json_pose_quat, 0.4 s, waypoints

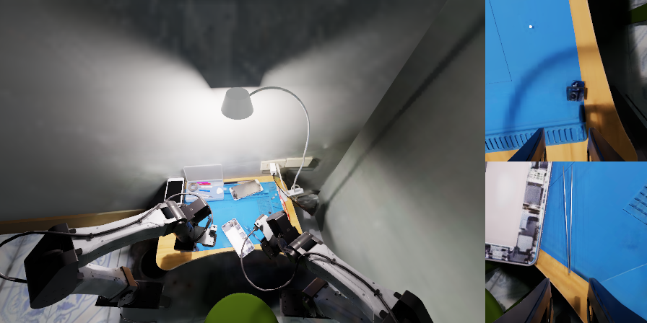R 186 -151 64, 32 34 -89, 72 -69 0, 26. L 165 120 71, 2 -7 -100, -100 0 -2, 29. Camera -57 -52 844, 62 0 -78, 4 -100 3
{"right": {"position": [0.186, -0.151, 0.064], "rotation": [0.095, -0.893, -0.380, -0.220], "gripper": 0.026}, "left": {"position": [0.165, 0.120, 0.071], "rotation": [0.017, 0.706, -0.707, 0.031], "gripper": 0.029}}

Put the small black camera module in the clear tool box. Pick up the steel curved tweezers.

{"right": {"position": [0.192, -0.145, 0.058], "rotation": [0.095, -0.894, -0.371, -0.230], "gripper": 0.025}, "left": {"position": [0.159, 0.118, 0.055], "rotation": [0.020, 0.687, -0.726, 0.014], "gripper": 0.028}}
